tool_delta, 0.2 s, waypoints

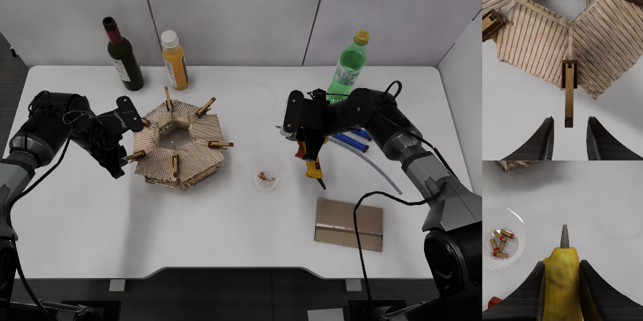R 115 680 384, -44 85 28, 20 -22 96, 23. L -256 700 333, 7 99 12, 49 7 -87, 25. Camera 859, 0 91 42, 100 0 0

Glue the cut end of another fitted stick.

R500500500500500500477 L503500513501499500499
